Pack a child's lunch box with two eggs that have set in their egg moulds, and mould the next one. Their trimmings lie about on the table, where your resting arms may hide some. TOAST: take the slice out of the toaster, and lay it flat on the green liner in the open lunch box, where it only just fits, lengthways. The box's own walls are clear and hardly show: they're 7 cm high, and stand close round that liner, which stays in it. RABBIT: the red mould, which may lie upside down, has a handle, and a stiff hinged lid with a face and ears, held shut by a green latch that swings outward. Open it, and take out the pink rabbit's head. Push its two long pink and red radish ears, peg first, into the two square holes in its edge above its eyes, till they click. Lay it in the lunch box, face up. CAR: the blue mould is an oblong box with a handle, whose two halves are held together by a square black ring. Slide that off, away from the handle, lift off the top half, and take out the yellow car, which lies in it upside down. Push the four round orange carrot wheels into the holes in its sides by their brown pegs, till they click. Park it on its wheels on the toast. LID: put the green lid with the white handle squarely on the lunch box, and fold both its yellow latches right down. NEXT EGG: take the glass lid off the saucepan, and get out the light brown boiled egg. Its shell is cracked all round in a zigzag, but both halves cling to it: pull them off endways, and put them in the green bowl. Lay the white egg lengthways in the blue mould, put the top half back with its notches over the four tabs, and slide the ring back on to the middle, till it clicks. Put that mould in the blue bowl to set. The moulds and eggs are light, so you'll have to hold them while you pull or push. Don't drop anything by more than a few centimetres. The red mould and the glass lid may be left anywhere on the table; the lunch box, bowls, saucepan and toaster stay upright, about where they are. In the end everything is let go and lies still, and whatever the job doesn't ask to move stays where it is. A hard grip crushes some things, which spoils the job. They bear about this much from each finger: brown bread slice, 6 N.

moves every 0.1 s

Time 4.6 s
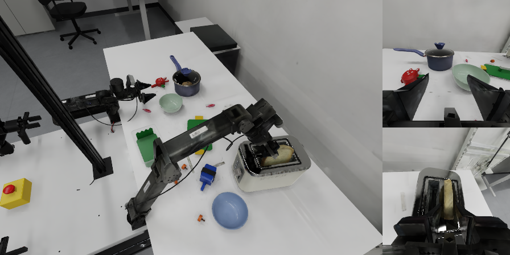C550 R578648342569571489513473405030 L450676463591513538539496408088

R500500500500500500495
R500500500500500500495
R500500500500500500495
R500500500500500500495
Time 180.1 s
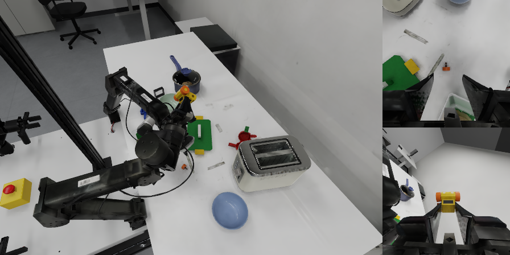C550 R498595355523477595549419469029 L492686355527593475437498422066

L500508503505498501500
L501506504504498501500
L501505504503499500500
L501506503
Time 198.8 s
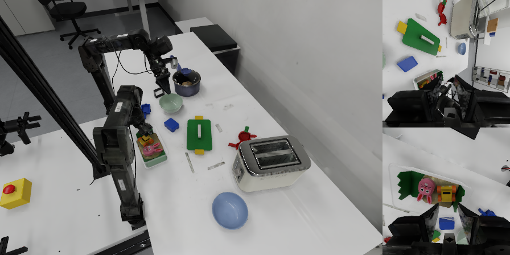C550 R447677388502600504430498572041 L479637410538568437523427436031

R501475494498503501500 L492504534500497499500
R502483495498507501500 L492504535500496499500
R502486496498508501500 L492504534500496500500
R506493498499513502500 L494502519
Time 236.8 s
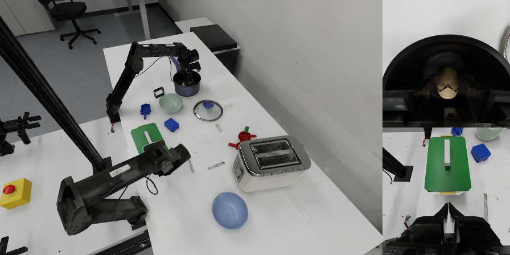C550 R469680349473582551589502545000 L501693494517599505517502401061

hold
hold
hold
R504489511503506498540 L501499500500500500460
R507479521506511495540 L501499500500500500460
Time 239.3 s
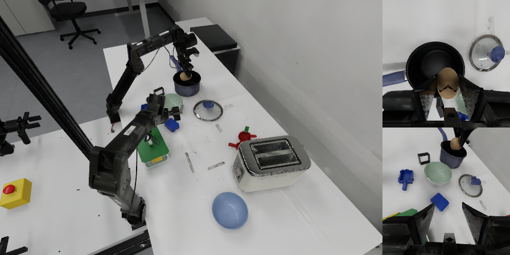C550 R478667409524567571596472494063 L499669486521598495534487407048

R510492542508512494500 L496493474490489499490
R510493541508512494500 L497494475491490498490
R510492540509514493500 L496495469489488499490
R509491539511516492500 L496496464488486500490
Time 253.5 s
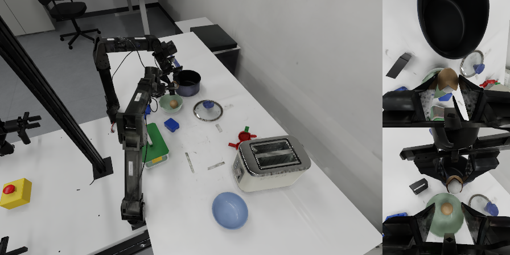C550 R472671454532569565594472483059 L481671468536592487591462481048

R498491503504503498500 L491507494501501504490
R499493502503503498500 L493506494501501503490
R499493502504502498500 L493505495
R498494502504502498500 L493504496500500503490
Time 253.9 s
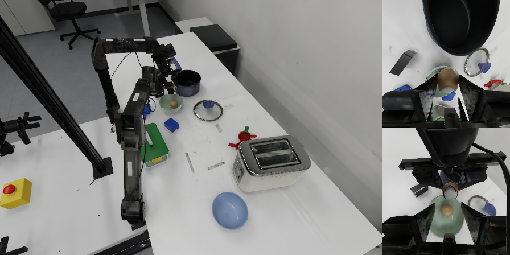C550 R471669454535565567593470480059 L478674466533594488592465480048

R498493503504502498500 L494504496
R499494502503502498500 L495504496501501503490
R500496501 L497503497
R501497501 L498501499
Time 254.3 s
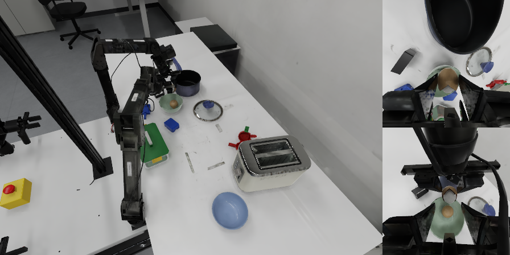C550 R470668455536563568593469479059 L477674465531594488592467479048

R501497501 L498501500
R501498501
R501498500 L498501499
R501498501
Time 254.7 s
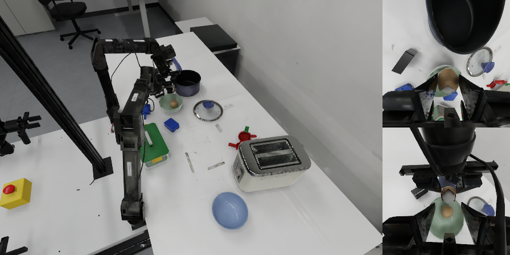C550 R471668455537563568592469478059 L476675465530595488592468479048

hold
hold
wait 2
R502503505495500500493
R504505509491500500493
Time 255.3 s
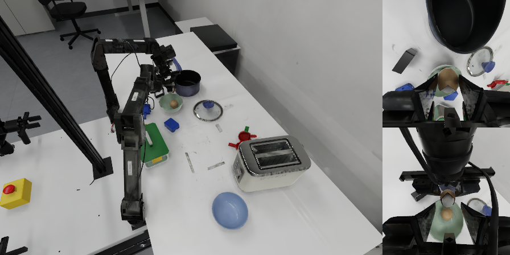C550 R471666458538563568592469478055 L476675465530595488592468478048

R505512506488500500495
R505517501488500499500
R505516499491500499500
R504514499494499499500
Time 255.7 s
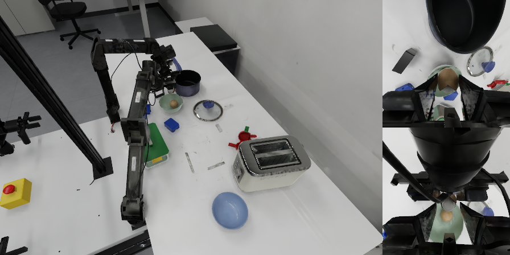C550 R472669460538568562592466481052 L476675465530595488592468478048

R504512501496499500500
R505511503
R504512502
R501510500497499500500
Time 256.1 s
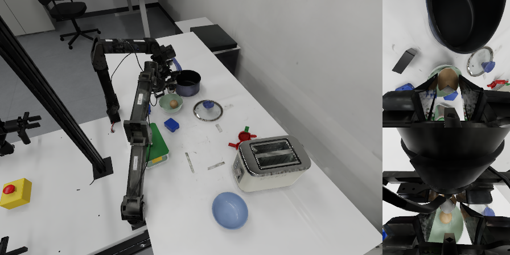C550 R474671461538569562592466480052 L476675465530595488592468478048

R500507500
R500505499
R500505499
R500506499
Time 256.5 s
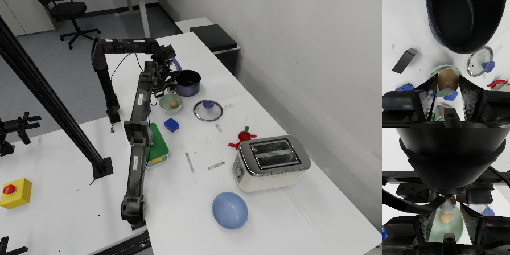C550 R474671461539569562592466481052 L476675465530595488592468478048

R500506499
R499505500
R499503500
hold
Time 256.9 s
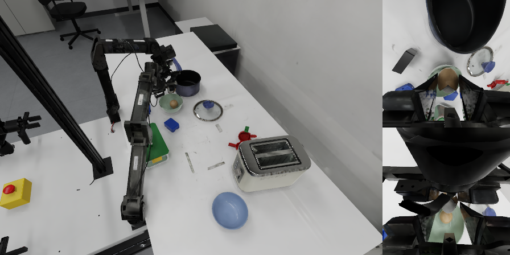C550 R473672461538570561592466482052 L476675465530595488592468478048

hold
hold
R500500500500500500460
R500500500500500500460
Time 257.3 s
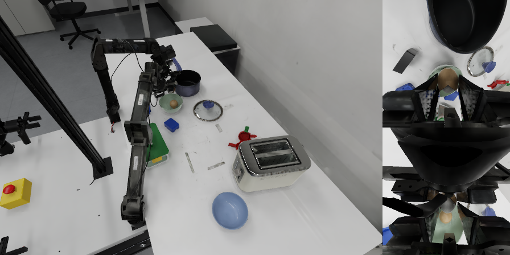C550 R474672461538569561592466481040 L476675465530595489592469478048

R499500500500500500460
R499501500499500499461
R500501500499500499461
hold
R499500497
R498499495
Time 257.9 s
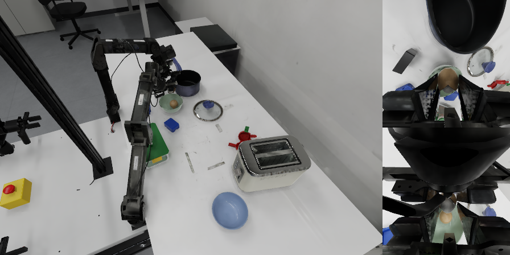C550 R474672461538570561592466481039 L476675465530595488592468478048

R496498490
R494496485
R493494484 L501499504
R493493486 L502500510503498499490
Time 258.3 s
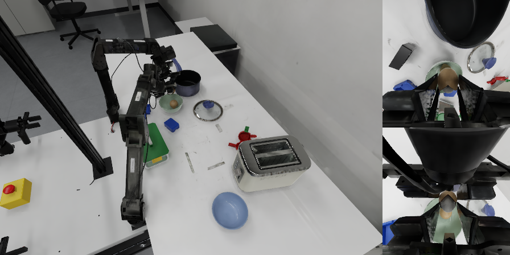C550 R472671457538569561592465482036 L476675463529595485592468478048

R494493486500500500463 L502500511504498499490
R497495492501500501466 L501499502
R500493496502501501466 L499500492497501500490
R500490496503501501466 L498501492497501501490
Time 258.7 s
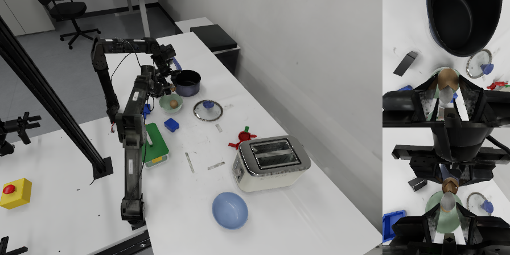C550 R471672453538571559592464484035 L477674466531595491592468479048

R499489494503501501490 L498501494
R499489494503501501490 L498501496
R499489495504501501490 L499501498
R500491497503502501490
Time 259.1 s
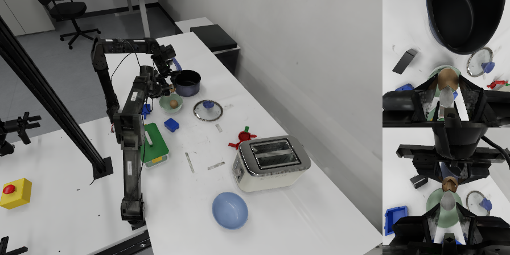C550 R470671450538571559592464484035 L476675465530595489592468479048

R501491500503502501490
R501492501503502501490
R502493501503502501490
R502493501503501501490
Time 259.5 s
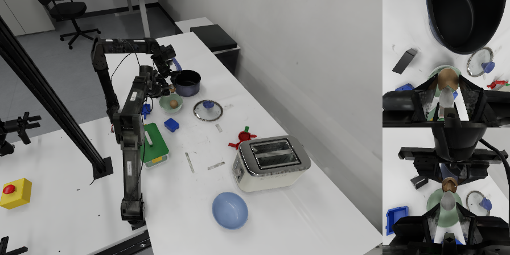C550 R470670450538571559592465484035 L476675465530595489592468479048

R502493501503501501490
R502494501
R501496501
hold
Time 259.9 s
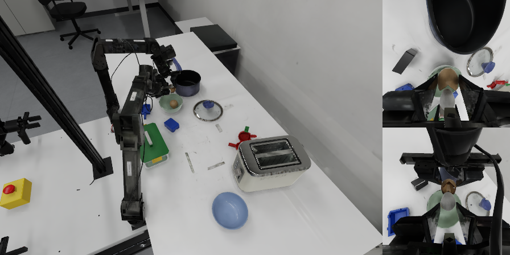C550 R470669450538570561592465482035 L476675465530595489592468479048

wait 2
R486506498504495504490
R472512496508490507490
R464513497510489508490
R460511500510489508490
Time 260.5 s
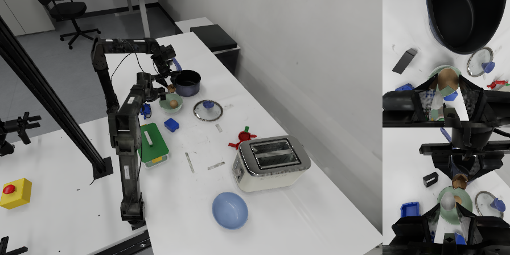C550 R461674447526568569596474489035 L476675465530595489592468479048

R462510499509491507490
R464511498508491507490 L497500493501500504490
R464511497508491506490 L494501486501501507490
R464511497508492506490 L493501484502501509490
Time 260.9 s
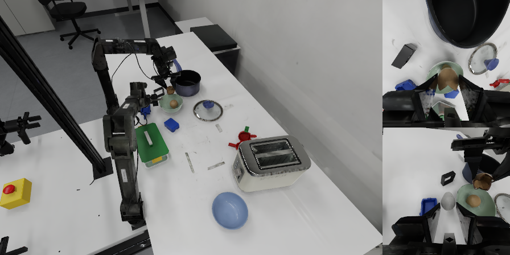C550 R448680445513563576598482498035 L475675461525596488593473477048

R468508498509491507490 L491503482503500510490
R474505499509492507490 L491503481503500510490
R480502500508493506490 L491502482502500509490
R483501501506494504490 L492501487502499507490
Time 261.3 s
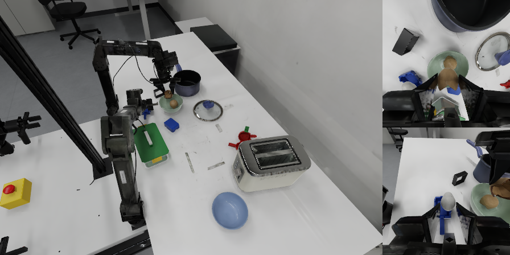C550 R440684444502557582599489505034 L472676453514598489595483475048

R488500501504495503490 L495501494502499504490
R493498501502497502490 L496501496503499504490
R497498501 L496501495503500505490
R498498501 L496501494502500506490
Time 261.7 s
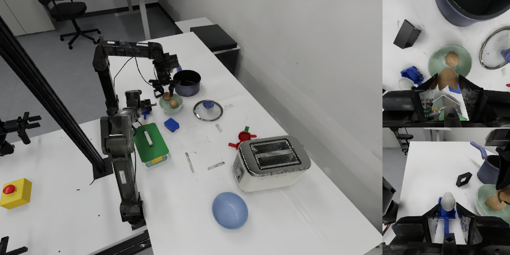C550 R437684444499556583599491507034 L471676450509599491596489475048

R498498501 L496501495502500505490
R498499501 L496500496502500505490
R499498501 L496500496502500505490
R499498501 L496501496502500504490
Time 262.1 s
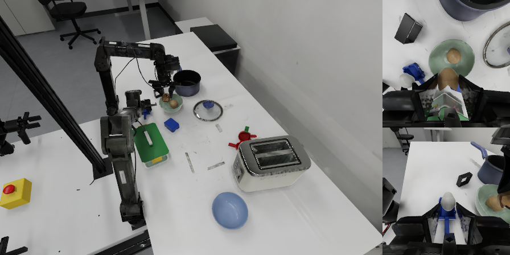C550 R437684444498555583599491508034 L470676447504600491596494474048

L497501499502499503490
L498500501
L499500503
L499500503
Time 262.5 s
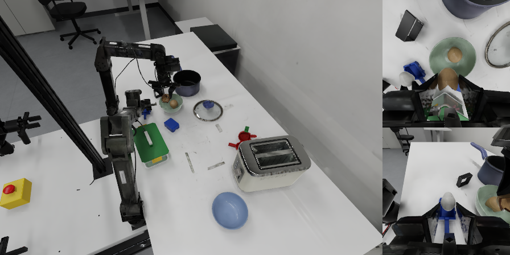C550 R437683444498555583599491508034 L470676446503600492597495475048

L499500503
L499500503
L499500502
hold
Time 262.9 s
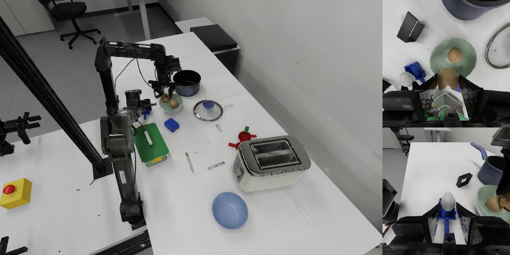C550 R437683444498555583599491508034 L469676447502600493597496475048

hold
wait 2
R500509500 L502510498500499500490
R500515501 L504519497500498500490
R500518500 L505521496499497500490
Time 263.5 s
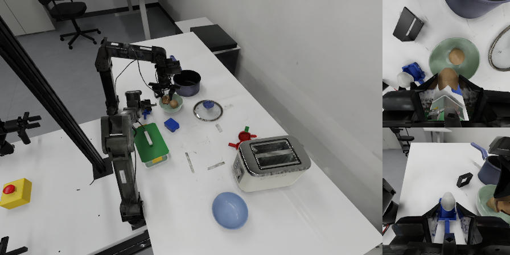C550 R437685444498555584599491508034 L469680446501600493597497476048

R499518499 L505517498
R500513500 L504514498
R500512500 L503512498
R500511499 L502510498
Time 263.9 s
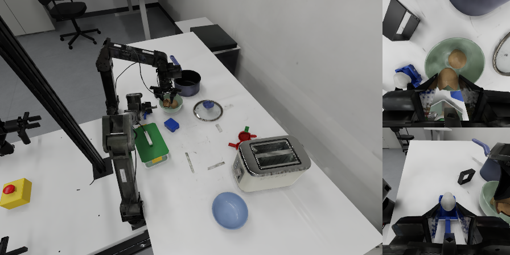C550 R437689445498555584599491508034 L470685446501600493598497478048

R500510499 L502509498
R500510499 L502509498
R500511499 L501509498
R500512498 L501508498
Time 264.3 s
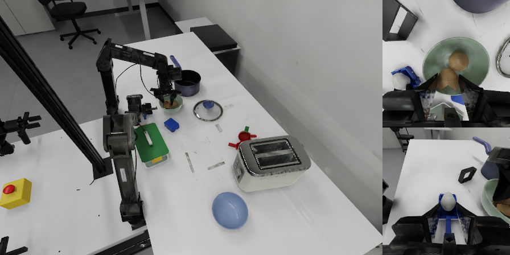C550 R437691445498554584599491508034 L470689446501600493598498478048

R500509498 L502505498
R500506499 L502502498
R500504499 L502502498
R500505499 L502501498
R500505499 L502501498
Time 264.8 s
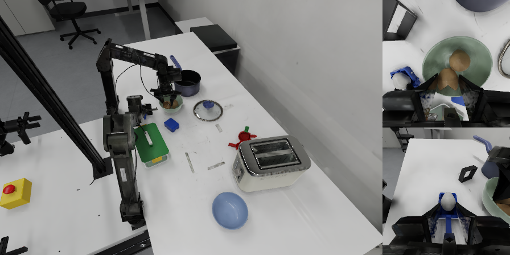C550 R437692444498554584599491508034 L470689446501600493598498478048

R500504499 L502501498
R500504499
R500503499
R500503499
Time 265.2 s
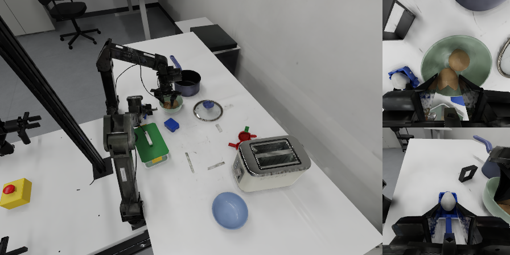C550 R437692444498554584599491508034 L470689446502600493597497478048

R500502499
R500502499
R500502499
R501502499
R501502499
R500502499
R500502499
R500502499
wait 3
R500501499500500499514 L500500500500500500514
R500502499500500499513 L500500500500500500513
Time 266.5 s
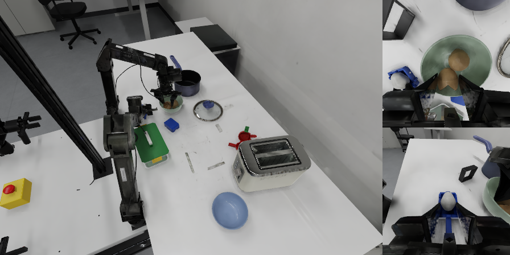C550 R437693444498555584599491508040 L471689446502600492597496478053

R501490493499500499512 L500500500500500500511
R500476488
R501463481 L499485500
R502453479503500500500 L499471500
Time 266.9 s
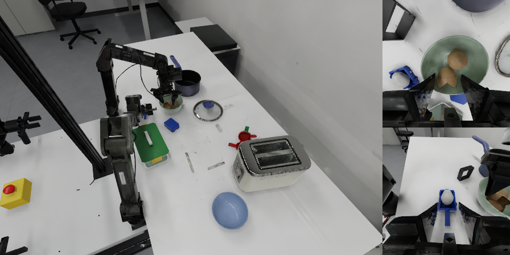C550 R437686438498557582599491509046 L471687446502600493597496478059

R503461473 L498469499500499501500
R505473468 L496475498500497501500
R505480466 L496479498500496501500
R503483479 L497485499500497501500
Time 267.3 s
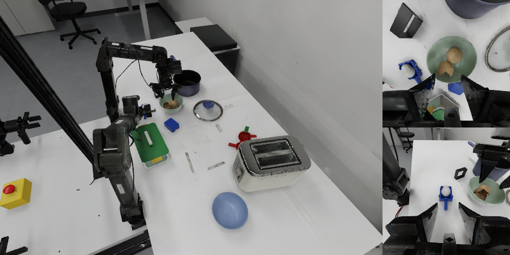C550 R439678426498557582599491509046 L471678445502600493598496481059

R503480480503501500500 L498491496501493501500
R504480474 L499494492501489501500
R506476468 L501494490501486501500
R505481480503501500500 L500496495501490501500
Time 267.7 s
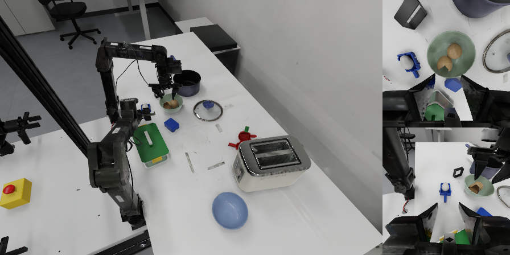C550 R440672416498557582599491509046 L472676442502600493600497492059

R504483479 L500498494501490501500
R505482473 L501499491502488501500
R506476467 L502499487502486501500
R505481479503501500500 L502499492502489501500
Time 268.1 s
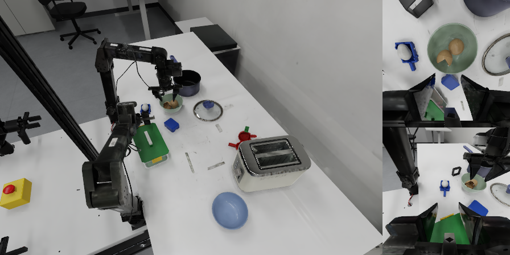C550 R442667405498556583599491509046 L472675438502600494600498506059

R505483479 L502501492501489501500
R506482473 L502502489502487501500
R507477467502502500500 L503502484502485501500
R505482478 L503501490502489500500
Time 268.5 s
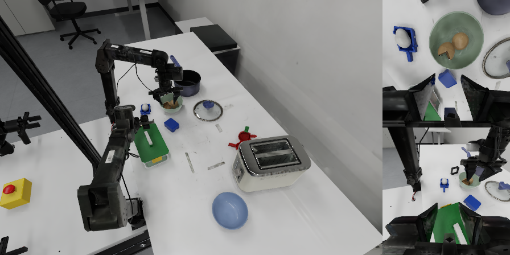C550 R443662395498556583599491508046 L473676432502600495598499520059

R503491491 L504503487501486500500
R502494499 L506506480502482501500
R502493501503501500500 L506510474502478501500
R501491502504501500500 L506510476502478501500
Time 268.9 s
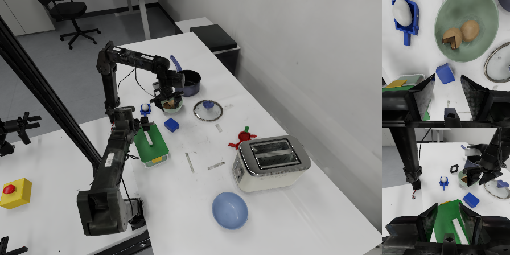C550 R444663393499558582599491508046 L475679425502600496593500537059

R501491502504501500500 L504507487501484501500
R501490502504501500500 L503507490501486501500
R501492502503501501500 L503506491501486500500
R500495502 L503507490502487500500
